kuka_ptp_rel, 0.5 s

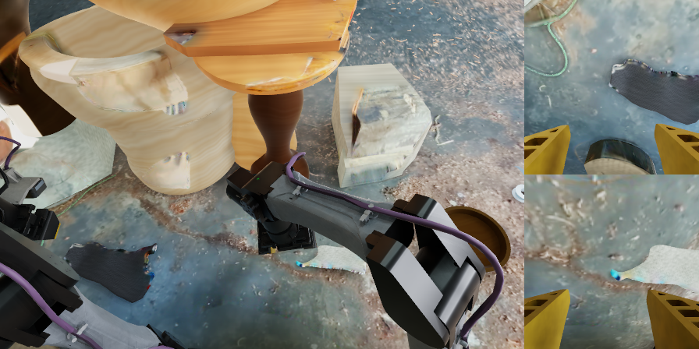R joints 49 113 86 -69 7 44, 239 14 73, 2 -16 -99, 9 -98 16, 65. L joints 55 109 102 -76 0 52, 217 547 171, 7 11 -99, 7 -99 -11, 70. Camera -4 13 712, 56 9 -82, 5 -100 -8

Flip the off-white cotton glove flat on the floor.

R: PTP_REL {A1 -0.27, A2 -7.20, A3 0.01, A4 -2.38, A5 -2.27, A6 -0.70}
R: GRIP(69.8)
L: GRIP(70.0)
